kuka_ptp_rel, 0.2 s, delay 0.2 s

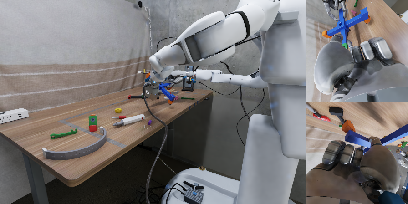R joints -77 -22 -5 -123 -62 5 8, 507 -103 130, 51 36 -78, -85 10 -51, 25, tips -48 -145 233, -46 -178 233, -20 -142 134, 1 -143 131, 21 -149 123. L joints 41 73 36 -125 -102 29 24, 485 81 157, 8 -99 -7, 32 9 -94, 18, tips -63 151 217, -62 177 218, -32 149 122, -11 151 120, 9 157 112. Camera -16 916 329, 50 -82 -27, -85 -52 0

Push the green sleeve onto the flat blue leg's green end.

R: PTP_REL {A1 7.30, A2 4.34, A3 -3.68, A4 4.16, A5 -1.01, A6 -7.90, A7 11.85}
R: GRIP(0.0)
L: PTP_REL {A1 4.61, A2 5.77, A3 -5.99, A4 0.91, A5 6.11, A6 -0.25, A7 -3.22}
L: GRIP(36.6)
L: SET_thumb({thumb_x -1.5, thumb_y -3.0, thumb_z 0.7})
L: SET_index({index_x -1.5, index_y 4.0, index_z 0.8})
